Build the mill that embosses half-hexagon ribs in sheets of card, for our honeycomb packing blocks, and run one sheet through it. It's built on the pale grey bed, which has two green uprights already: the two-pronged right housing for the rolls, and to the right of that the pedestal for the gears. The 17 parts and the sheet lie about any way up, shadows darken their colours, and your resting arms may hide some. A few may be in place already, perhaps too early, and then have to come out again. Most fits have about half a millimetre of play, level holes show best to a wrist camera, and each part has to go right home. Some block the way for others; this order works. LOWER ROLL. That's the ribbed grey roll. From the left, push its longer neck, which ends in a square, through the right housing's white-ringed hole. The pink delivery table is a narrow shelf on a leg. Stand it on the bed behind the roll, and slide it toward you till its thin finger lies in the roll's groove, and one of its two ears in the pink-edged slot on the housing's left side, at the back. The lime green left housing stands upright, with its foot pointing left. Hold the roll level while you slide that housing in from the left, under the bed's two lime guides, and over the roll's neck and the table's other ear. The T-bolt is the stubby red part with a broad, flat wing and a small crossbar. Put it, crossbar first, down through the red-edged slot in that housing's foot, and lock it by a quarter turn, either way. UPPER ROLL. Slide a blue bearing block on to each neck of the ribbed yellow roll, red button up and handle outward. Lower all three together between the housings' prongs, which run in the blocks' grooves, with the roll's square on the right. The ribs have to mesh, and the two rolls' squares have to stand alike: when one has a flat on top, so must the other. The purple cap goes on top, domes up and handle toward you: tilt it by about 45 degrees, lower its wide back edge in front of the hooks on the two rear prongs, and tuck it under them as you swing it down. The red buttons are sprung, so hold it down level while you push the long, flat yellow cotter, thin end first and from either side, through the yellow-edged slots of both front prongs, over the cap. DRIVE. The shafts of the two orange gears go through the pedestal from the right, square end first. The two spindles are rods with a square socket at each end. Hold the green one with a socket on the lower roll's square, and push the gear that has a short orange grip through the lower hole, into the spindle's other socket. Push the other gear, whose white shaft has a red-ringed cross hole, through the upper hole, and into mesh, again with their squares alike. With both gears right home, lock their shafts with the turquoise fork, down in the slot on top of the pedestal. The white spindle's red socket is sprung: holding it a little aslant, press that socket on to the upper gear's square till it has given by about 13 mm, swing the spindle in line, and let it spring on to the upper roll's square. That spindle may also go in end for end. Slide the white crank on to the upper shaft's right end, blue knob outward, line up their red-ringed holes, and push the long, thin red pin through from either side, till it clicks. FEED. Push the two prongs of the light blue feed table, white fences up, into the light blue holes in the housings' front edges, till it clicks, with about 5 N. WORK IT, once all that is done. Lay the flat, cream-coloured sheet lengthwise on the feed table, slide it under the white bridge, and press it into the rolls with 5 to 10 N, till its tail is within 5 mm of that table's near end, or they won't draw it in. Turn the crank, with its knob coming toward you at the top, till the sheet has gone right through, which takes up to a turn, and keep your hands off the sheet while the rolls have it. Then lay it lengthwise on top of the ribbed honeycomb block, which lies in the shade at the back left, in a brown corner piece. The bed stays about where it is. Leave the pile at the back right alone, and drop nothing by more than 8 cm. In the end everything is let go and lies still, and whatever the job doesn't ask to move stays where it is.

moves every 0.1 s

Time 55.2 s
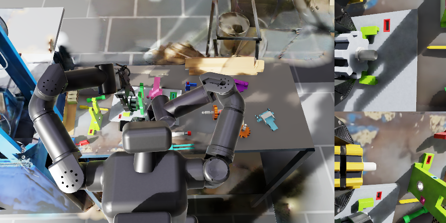C559 R455818418453580537509462592074e556724407 L457813451525597497509500600074e394711398

L508499499
L508499500
L507499500
L507499499
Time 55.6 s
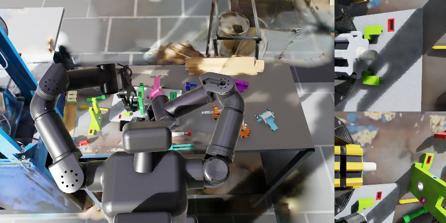C559 R455818418453580537509462592074e556724407 L459813451525597497509501600074e395711398

L507499499
L508499500
L508499500
L508499500
